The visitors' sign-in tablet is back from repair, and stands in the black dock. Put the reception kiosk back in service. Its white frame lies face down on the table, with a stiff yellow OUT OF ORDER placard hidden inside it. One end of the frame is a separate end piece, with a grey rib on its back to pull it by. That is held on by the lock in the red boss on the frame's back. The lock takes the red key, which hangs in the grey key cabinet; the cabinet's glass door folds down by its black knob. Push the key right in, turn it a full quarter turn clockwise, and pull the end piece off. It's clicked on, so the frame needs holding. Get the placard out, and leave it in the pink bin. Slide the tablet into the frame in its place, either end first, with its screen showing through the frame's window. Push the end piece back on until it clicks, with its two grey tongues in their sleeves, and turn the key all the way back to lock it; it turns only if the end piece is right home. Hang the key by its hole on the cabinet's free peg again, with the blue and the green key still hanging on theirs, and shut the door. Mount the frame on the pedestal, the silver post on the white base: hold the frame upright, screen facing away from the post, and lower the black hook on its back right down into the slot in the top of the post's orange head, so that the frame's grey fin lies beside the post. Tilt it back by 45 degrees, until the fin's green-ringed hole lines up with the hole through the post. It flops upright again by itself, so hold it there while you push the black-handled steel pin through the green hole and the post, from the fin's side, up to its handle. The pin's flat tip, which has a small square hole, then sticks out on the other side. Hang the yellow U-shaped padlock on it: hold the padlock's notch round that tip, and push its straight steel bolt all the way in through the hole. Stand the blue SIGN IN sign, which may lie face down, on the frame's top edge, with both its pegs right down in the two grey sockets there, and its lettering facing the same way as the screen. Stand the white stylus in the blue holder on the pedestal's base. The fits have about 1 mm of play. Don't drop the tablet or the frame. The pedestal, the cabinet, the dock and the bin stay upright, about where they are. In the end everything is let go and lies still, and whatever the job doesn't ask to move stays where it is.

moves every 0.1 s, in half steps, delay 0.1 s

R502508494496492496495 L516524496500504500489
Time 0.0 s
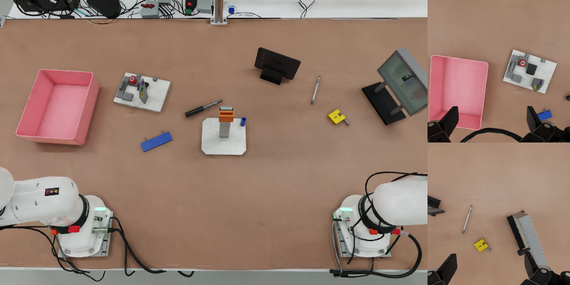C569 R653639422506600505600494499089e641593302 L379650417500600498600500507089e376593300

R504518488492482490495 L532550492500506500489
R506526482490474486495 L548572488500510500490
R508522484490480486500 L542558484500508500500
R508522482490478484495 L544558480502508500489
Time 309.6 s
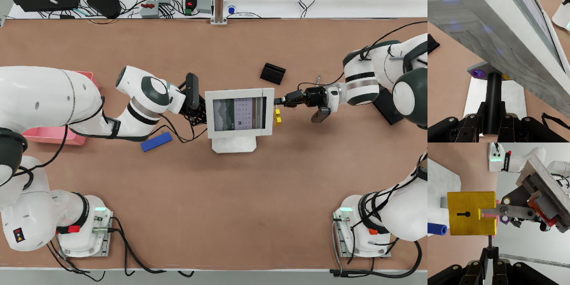C569 R557715377401507491494401487012e619606322 L501715361573569499505494400023e398594293

R480496500482508510490 L504498498
R478496500484508508490 L504498498
R476496500484508508490 L504498498
R464496498488506506490 L504498498
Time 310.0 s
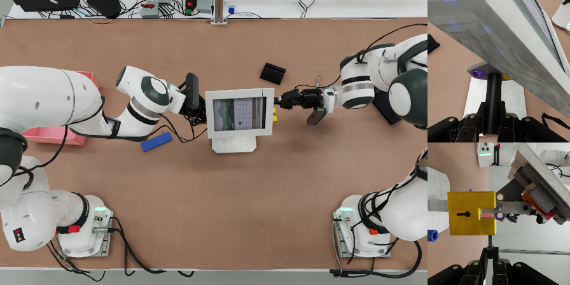C569 R553715377400502495498400496012e618607323 L501715361573569499505494400023e398594293

R458496496492504504490 L504498498
R456498494 L504498498
R468502494 L504498498
R470506496 L504498498
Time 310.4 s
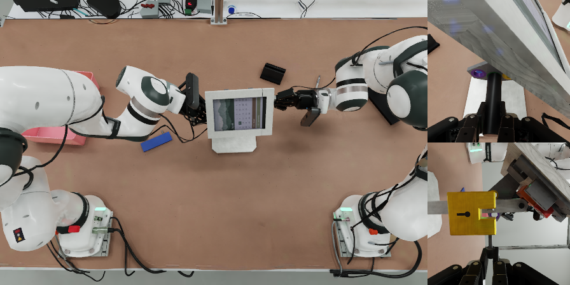C569 R548713377400499497501400500012e617607323 L501715361573569499505494400023e398594293

R474508498 L504498498
R474508500 L504498498
R474508500 L504498498
R474508500 L504498498
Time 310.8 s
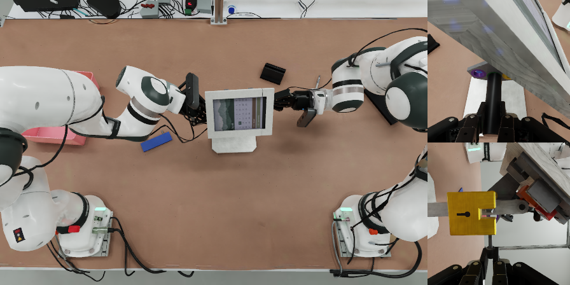C569 R544713376400498497502400500012e616607322 L501715361573569499505494400023e398594293

R474506502 L504498498
R474506502 L504498498
R478506502 L504498498
R484506502 L504498498
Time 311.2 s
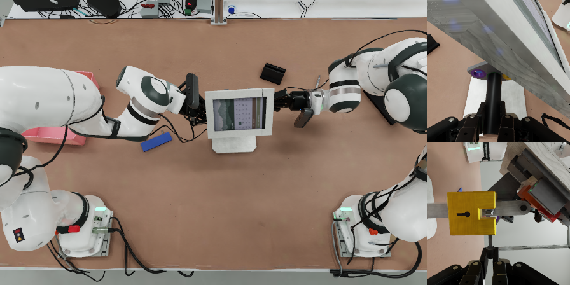C569 R541713376400498497502400500012e615608322 L501715361573569499505494400023e398594293

R490506504 L504498498
R492506504 L504498498
R492506504 L504498498
R492504502 L504498498
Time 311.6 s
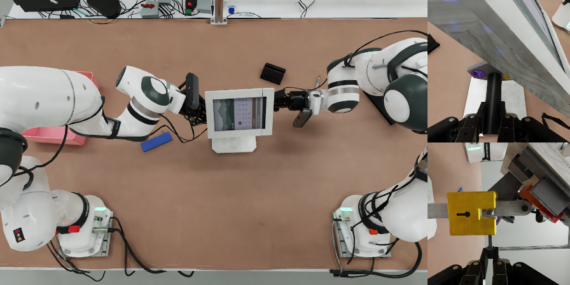C569 R541714376400499497501400500012e614608322 L501715361573569499505494400023e398594293

R494502500 L504498498
L504498498
L504498498
L504498498
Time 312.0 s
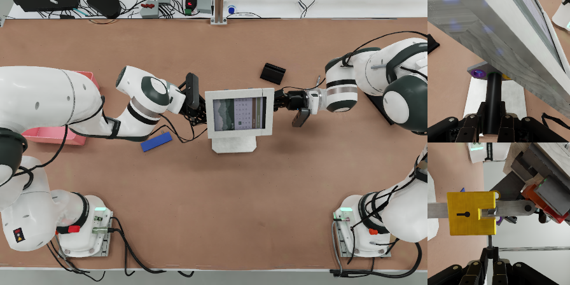C569 R540714376400501496499400500012e614608322 L501715361573569499505494400023e398594293

R504498502 L504498498
R496496502 L504498498
R490494502500498500490 L504498498
R482494504 L504498498
R476494504502496498490 L504498498
R474496500 L504498498
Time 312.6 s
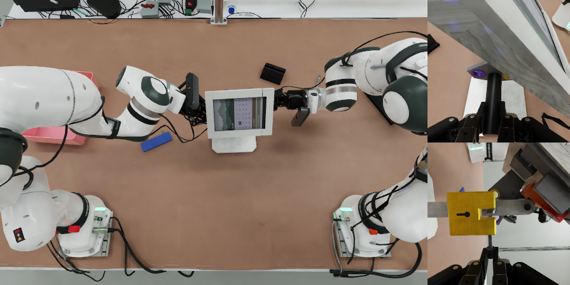C569 R538713377400501496499400500012e613608321 L501715361573569499505494400023e398594293

R474498498 L504498498
R480498498 L504498498
R482498496 L504498498
R482498498 L504498498
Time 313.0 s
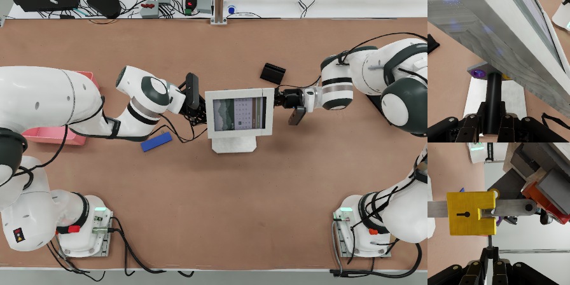C569 R535713377400501495499400499012e613608321 L501715361573569499505494400023e398594293

R486498498 L504498498
R484500498 L504498498
R482500498 L504498498
R484500498 L504498498
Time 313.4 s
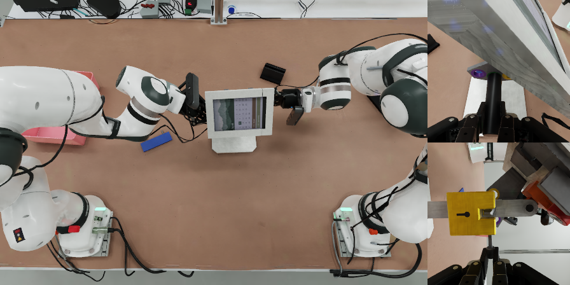C569 R533713377400501495499400499012e612608321 L501715361573569499505494400023e398594293

R488500498 L504498498
R492500498 L504498498
R496500498 L504498498
L504498498
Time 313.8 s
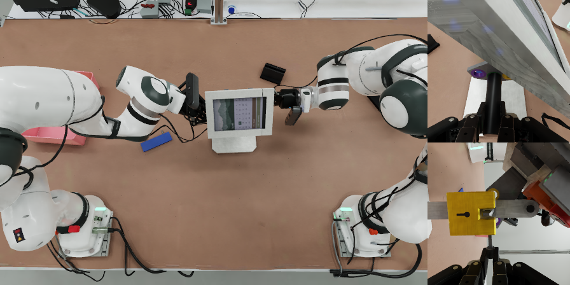C569 R532713377400501495499400499012e612608320 L501715361573569499505494400023e398594293

L504498498
L504498498
L504498498
L504498498
R502500502 L504498498
R502502502 L504498498
L504498498
L504498498
L504498498
L504498498
L504498498
L504498498
L504498498
L504498498
L504498498
R500502496 L504498498
R500502494 L504498498
R500502490 L504498498
R502502488 L504498498
R502502486 L504498498
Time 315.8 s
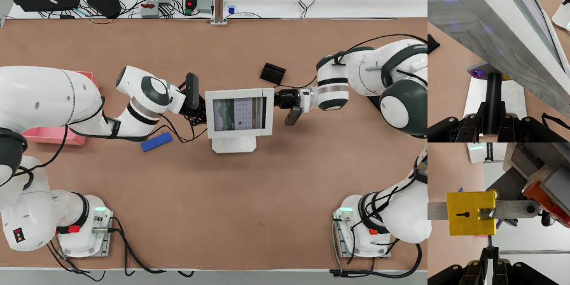C569 R532713376400501495499400499012e612608320 L501715361573569499505494400023e398594293

R504504482 L504498498
R506504480 L504498498
R506502478 L504498498
R506502480 L504498498
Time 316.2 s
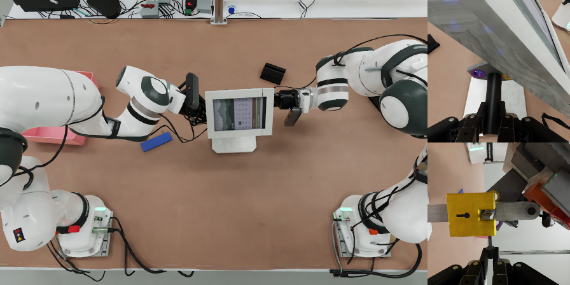C569 R532714375400501495499400500012e612608320 L501715361573569499505494400023e398594293

R504500482
R504498484 L504498498
R504498486 L504498498
R504498486 L504498498
R504498486 L504498498
R504496486 L504498498
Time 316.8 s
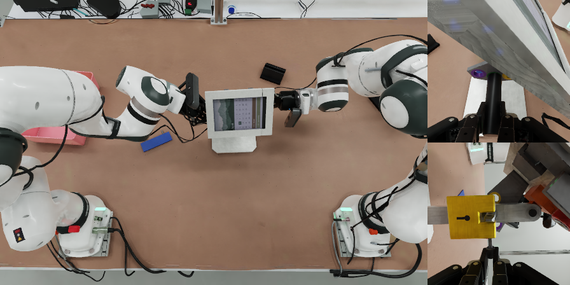C569 R532714375400501495499400500012e612608320 L501715361573569499505494400023e398594293

R502496488
R502496488
R502496488
R502496488
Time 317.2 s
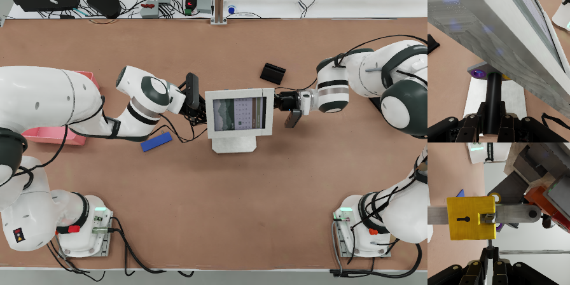C569 R532714374400501495499400499012e612607320 L501715361573569499505494400023e398594293

R500498494
hold
R498498504
R498498504
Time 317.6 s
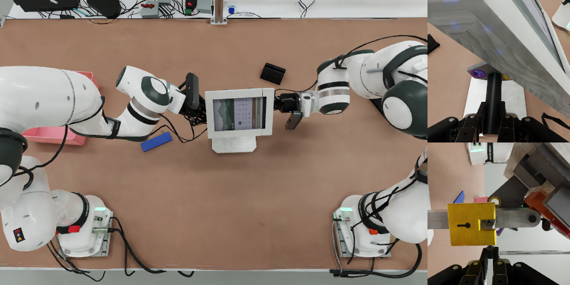C569 R532714373400501495499400499012e612607320 L501715361573569499505494400023e398594293

R498498504
R500496500
R500496496
R500496492
R502498488
R504498488
R504498490
R504498494
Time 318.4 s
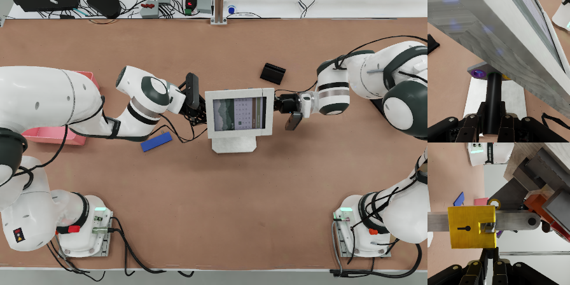C569 R532714371400501495499400499012e612606319 L501715361573569499505494400023e398594293

R504498498
R504498498
R502498498
R502498498
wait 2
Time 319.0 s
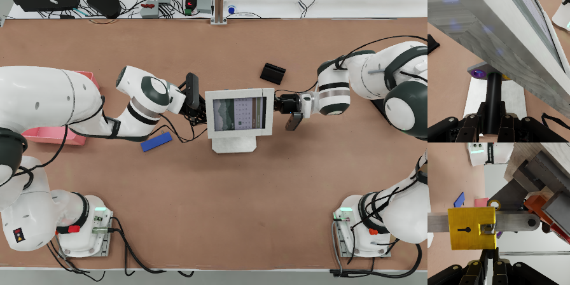C569 R532714371400501495499400499012e613606319 L501715361573569499505494400023e398594293

hold
hold
R500498500 L504500498500500500524
R500496500 L504500498500500500524
R500496500500500500519 L504500498500500500524
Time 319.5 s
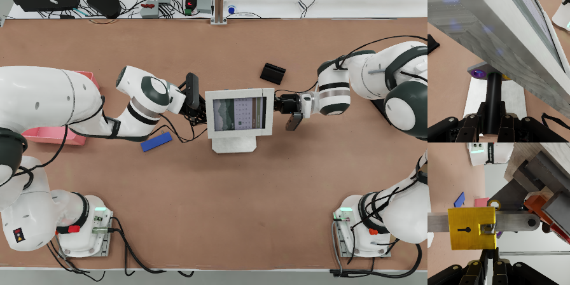C569 R532713371400501495499400499012e613606318 L502714361573568499505494400031e398594293

R502498502500500500519 L496504500500500502515
R502498504500500500519 L484514502
R502500504500500500510 L480516504
R502502506 L480516504
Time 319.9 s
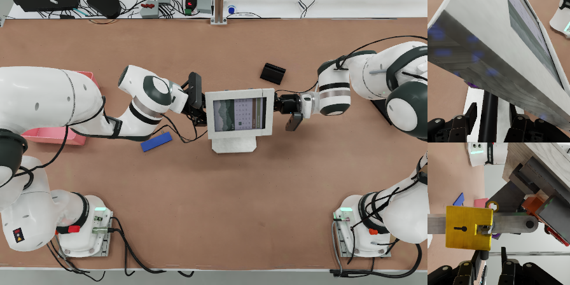C569 R532712371400501495499400499031e613605318 L503714360574568499504493400047e398595293

R502506506 L482512504
R502506506 L484506504
R500506506 L490500504
R500506504 L494496502
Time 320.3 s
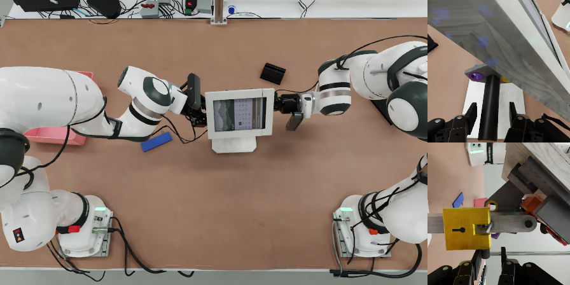C569 R532712371400501495499400499030e613605318 L501716361573569499505493400047e399595293

R500506504 L498496500
R498506504 L498496498
R498506502 L472488496
R498506502 L444482496
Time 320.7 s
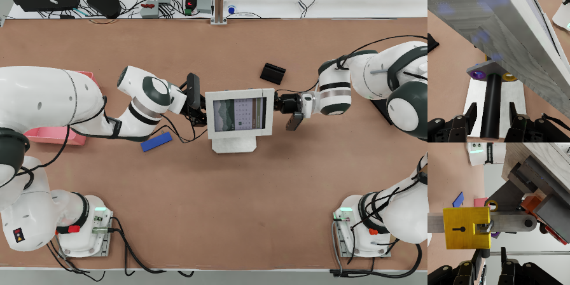C569 R532712371400501495499400499030e613605318 L501716361572569499506493400047e397594293

R528506504 L420474492
R558506506 L404464488
R580504506 L398470476498498504500
R590502504502500502500 L398480468496496510500
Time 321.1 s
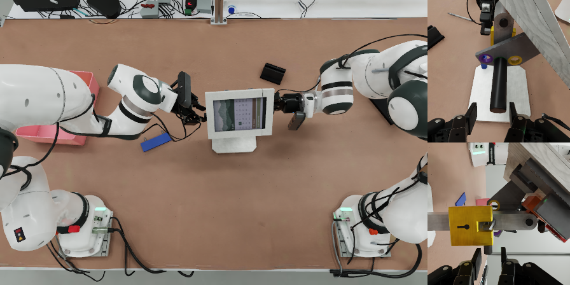C569 R538713372400503494497400498030e615605318 L489715363570571501506495400047e392593291

R572498500 L420486466496494510500
R548502492510498502500 L424500464494492516500
R528508486520496500500 L422512464494488522500
R516510482524494498500 L424518468494488524500
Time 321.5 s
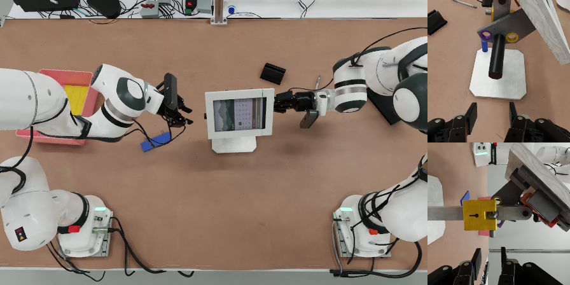C569 R547714373400504495497400496030e618605320 L477717360563577501511493401047e383591288

R508514480530492496493 L422520468494486526507
R504518480534490494493 L418520466494486528507
R502520482534490494493 L424518470494486526506
R500524484536490492495 L420518470494484526500
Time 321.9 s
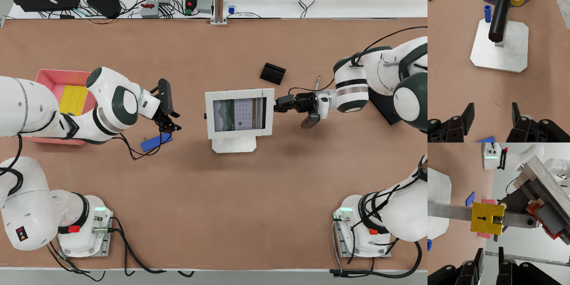C569 R548716371401506492495402481023e618605320 L465723356549587502518492402053e379590285

R498526486540490490500 L416520470496484526500
R496524488538490490500 L422518470496484526500
R494524488538490490495 L420518470496484526505
R494522488540488490500 L416520470496484528505
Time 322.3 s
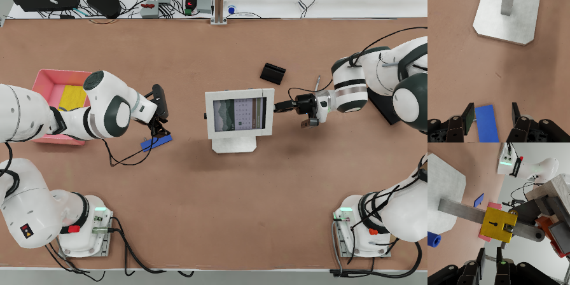C569 R548719370401512489493407464019e617605320 L453728353535594503527493404054e377590282

R496520488538490490500 L422518472496486526500
R496518488538490490500 L418520470494486528500
R496518488540490490500 L416522468494484528500
R496514486538490490500 L422518472494486528500
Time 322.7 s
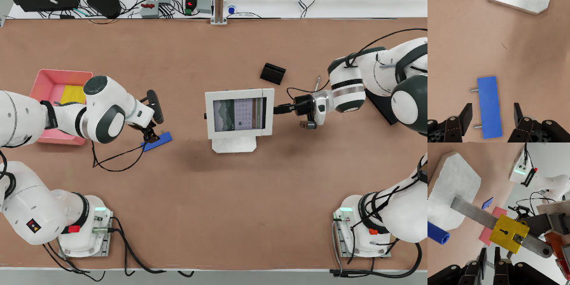C569 R548723369402518488491414449015e616605319 L442733351522598502533495406059e377590280

R496512486540488490492 L418520472496484528500
R498510486540488490492 L414522472496484532500
R498506486538490490493 L420520474496486530500
R498508484542490490500 L444508480498490520500
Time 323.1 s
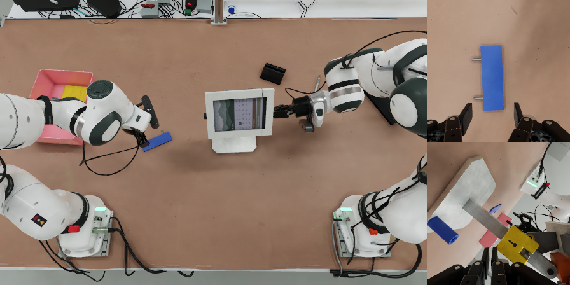C569 R547727368404524487490425434008e615605318 L430738347507600500541498409059e378590278

R498510482548488488500 L470498488500494510500
R498512478552486488494 L486492494500496506500
R498514474554486488494 L492490494
R498512474554488488493 L494488496
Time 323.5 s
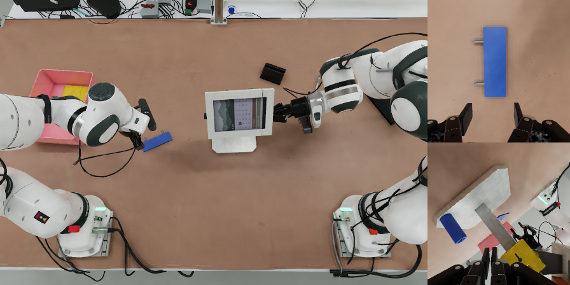C569 R547732367407534487491446417002e614604316 L425740346501600499544498410059e378590278

R498512474554490490500 L494488498
R496508478550492492500 L496488500
R494506480548494492500 L496490500
R494504484544496494500 L498492500
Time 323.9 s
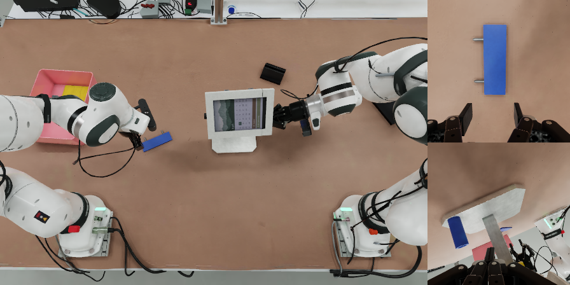C569 R547736364410543490496469405001e613602313 L425739345500600499544499410059e378590277

R492502484540496494500
R492500486534498496500
R492498486530498498500 L500504498
R492498488528500498500 L500504498
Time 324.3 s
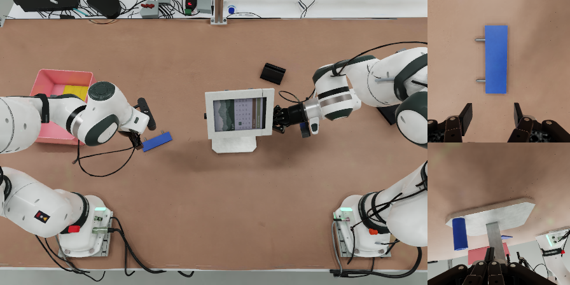C569 R547739363412548493499485401001e613601311 L424738346499600499544500410059e378590275

R492498488526500498500 L500504498
R488498488524500498500
R482496488524500498500
R466494488518502500500
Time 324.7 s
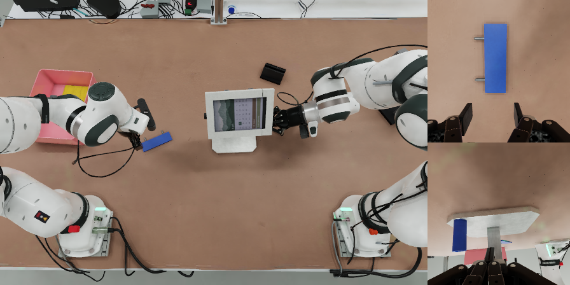C569 R546741363413550496502496400001e612601310 L424738345499600499544500410059e378590275

R454494488512504500500
R450494488508504500500
R462494494508504500500
R466494500506504500500
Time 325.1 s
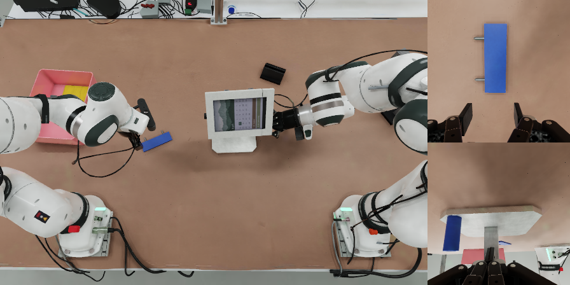C569 R540741361414550498502499400001e610601309 L424738345499600499544500410059e378590275

R470496504506504502500
R470498504506504502500
R470500504504504500500
R470504502504504500500
